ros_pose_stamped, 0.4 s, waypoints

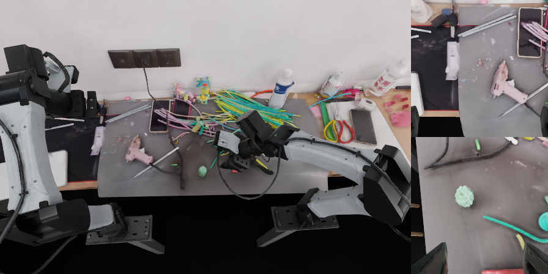R 192 -54 117, 13 60 -79, 97 -23 -2, 63. L 274 357 323, 49 1 -87, 1 -100 0, 98. Camera -146 24 861, 49 -2 -87, -6 -100 -1
right_pose: {position: {x: 0.1917, y: -0.0541, z: 0.1172}, orientation: {x: -0.744, y: -0.584, z: -0.249, w: 0.207}}
right_gripper: {position: 0.0633}
left_pose: {position: {x: 0.2741, y: 0.3571, z: 0.3226}, orientation: {x: -0.968, y: -0.003, z: -0.251, w: 0.002}}
left_gripper: {position: 0.0982}

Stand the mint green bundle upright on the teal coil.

right_pose: {position: {x: 0.1779, y: -0.0201, z: 0.0987}, orientation: {x: -0.688, y: -0.642, z: -0.242, w: 0.236}}
right_gripper: {position: 0.0621}
